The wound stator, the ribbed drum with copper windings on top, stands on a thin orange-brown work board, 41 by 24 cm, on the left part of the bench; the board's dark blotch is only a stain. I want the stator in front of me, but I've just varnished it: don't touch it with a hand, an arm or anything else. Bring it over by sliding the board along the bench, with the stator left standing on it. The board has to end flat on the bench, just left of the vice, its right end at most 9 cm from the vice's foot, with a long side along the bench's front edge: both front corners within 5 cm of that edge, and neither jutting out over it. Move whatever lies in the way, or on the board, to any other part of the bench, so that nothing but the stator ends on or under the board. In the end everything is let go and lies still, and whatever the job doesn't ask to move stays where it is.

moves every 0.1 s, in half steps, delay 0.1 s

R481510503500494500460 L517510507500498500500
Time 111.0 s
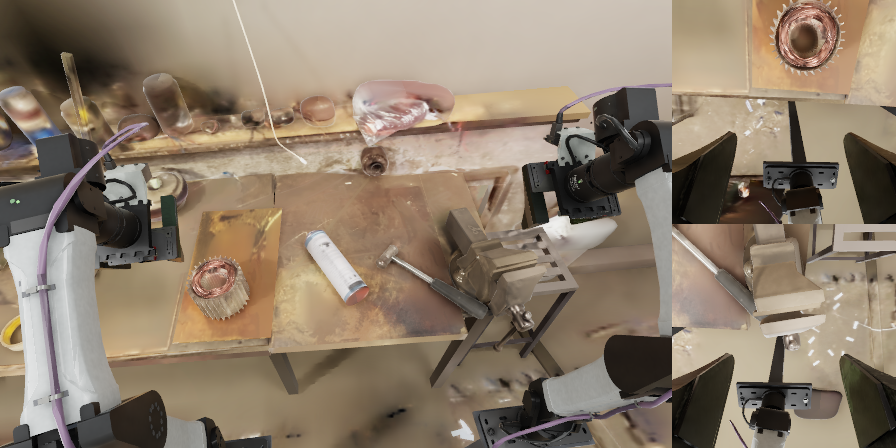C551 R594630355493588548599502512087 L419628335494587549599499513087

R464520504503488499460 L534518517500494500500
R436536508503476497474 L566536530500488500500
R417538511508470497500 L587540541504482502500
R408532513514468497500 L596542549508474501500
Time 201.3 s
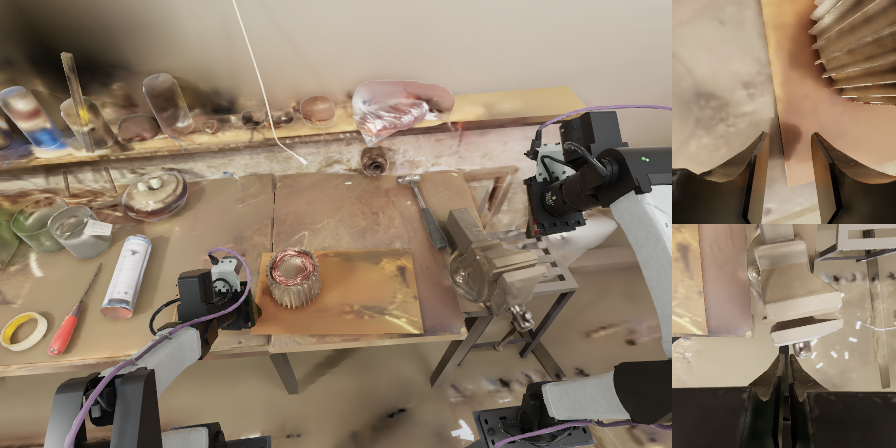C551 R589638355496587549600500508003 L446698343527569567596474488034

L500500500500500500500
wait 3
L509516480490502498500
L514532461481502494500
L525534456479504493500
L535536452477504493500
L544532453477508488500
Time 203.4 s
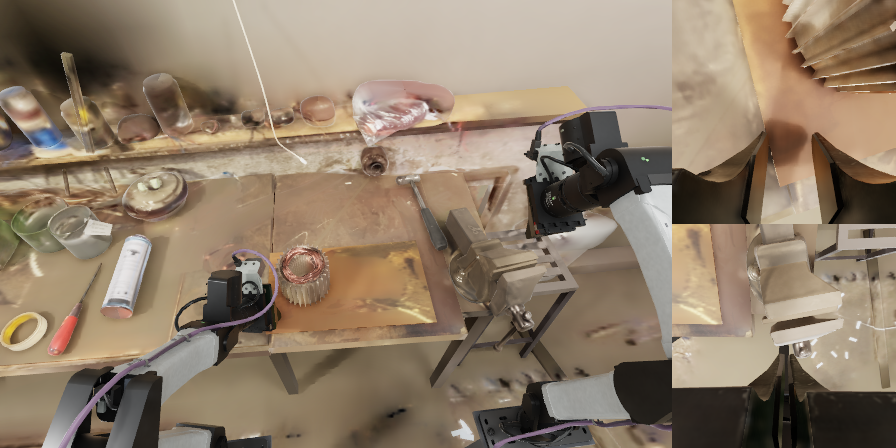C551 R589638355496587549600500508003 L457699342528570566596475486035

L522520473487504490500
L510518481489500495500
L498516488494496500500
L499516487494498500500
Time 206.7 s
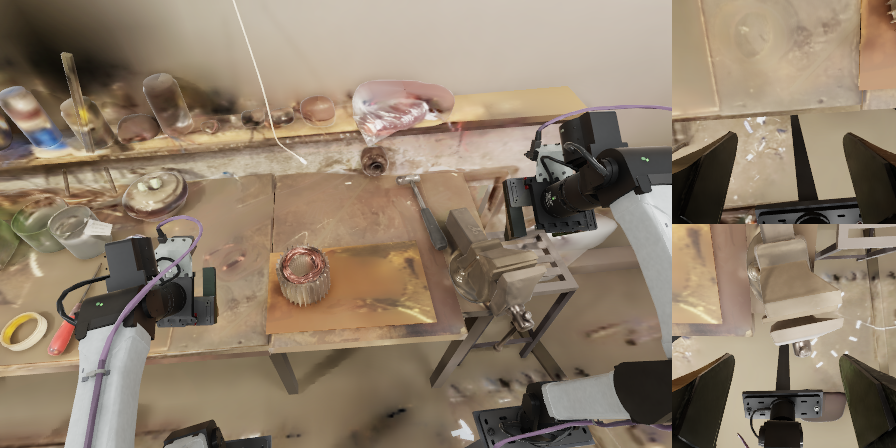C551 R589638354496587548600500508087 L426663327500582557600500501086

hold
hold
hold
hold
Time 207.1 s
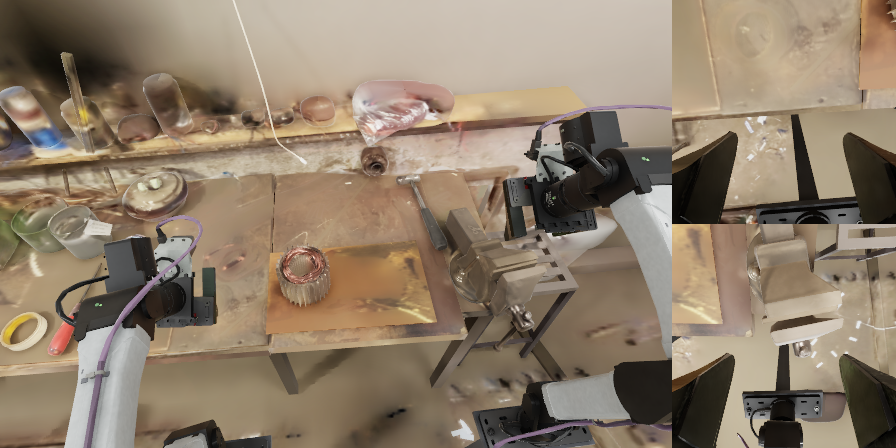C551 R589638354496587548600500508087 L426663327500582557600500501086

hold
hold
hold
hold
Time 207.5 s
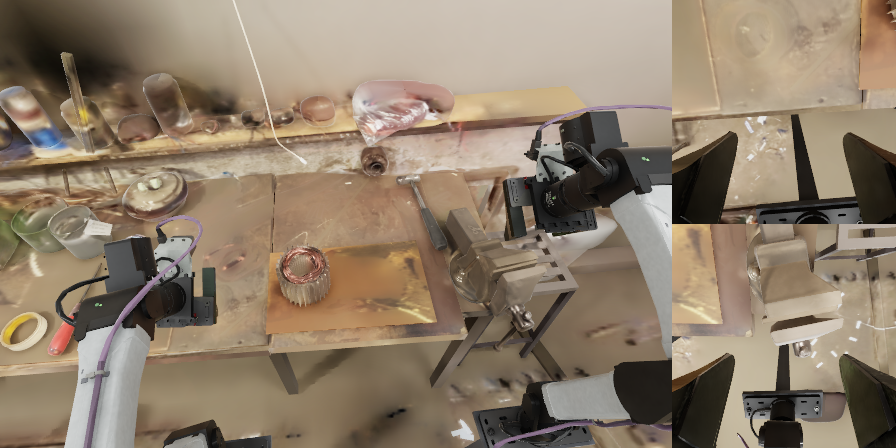C551 R589638354496587548600500508087 L426663327500582557600500501086

hold
hold
hold
hold
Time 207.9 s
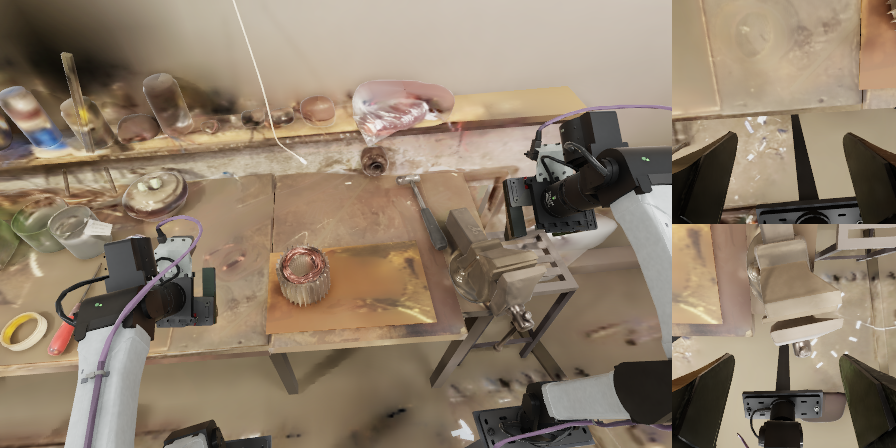C551 R589638355496587549600500508087 L426663327500582557600500501086

hold
hold
hold
hold
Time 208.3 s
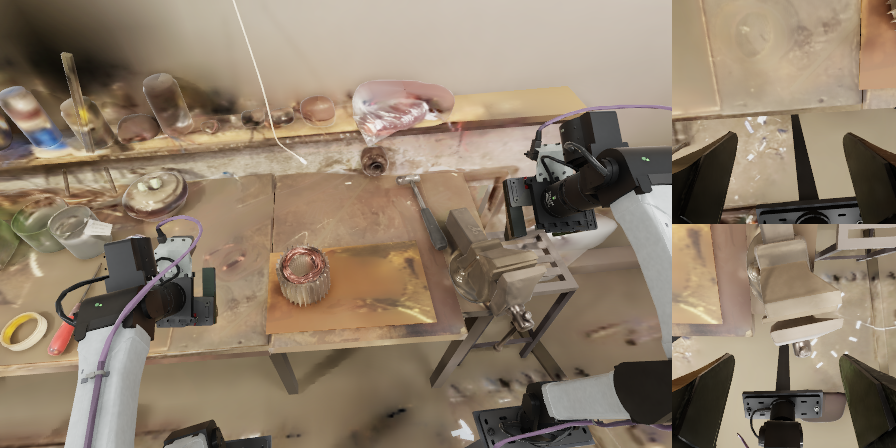C551 R589638354496587549600500508087 L426663327500582557600500501086

done
